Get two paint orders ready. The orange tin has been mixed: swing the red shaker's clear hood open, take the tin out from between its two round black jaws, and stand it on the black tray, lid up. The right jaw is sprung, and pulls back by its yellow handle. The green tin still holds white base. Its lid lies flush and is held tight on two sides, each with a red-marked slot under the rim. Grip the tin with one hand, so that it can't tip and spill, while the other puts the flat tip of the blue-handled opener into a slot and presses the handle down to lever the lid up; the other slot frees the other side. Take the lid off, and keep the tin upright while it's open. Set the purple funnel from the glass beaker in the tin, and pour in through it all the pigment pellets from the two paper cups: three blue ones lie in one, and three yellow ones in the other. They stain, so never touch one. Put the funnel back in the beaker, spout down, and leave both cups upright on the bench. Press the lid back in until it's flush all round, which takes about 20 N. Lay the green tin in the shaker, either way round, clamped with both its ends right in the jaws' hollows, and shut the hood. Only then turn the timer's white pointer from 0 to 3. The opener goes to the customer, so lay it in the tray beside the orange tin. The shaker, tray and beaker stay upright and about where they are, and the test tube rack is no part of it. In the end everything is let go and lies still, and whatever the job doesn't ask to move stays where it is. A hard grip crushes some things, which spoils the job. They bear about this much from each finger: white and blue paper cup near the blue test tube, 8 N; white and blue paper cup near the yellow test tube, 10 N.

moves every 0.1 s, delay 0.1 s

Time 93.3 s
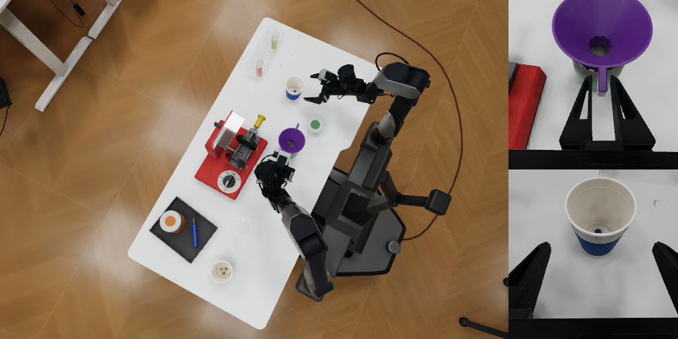C576 R556816411417550525529499596094 L534811339532550581593499464034

R501503499 L500497501501500500506
R501503499 L500498501
R501503499 L500498501
R501502500 L500498500
R500502500
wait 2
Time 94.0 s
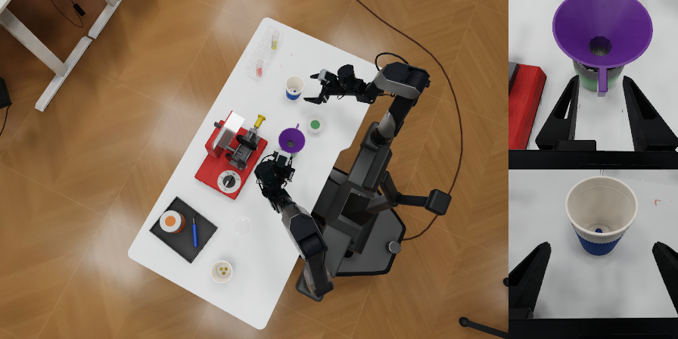C576 R556817411417551525529500596094 L534811340532550581593499464039

hold
hold
R491506503 L497495494
R482511506 L495491487
R476515507500500500495 L488486471500496500500
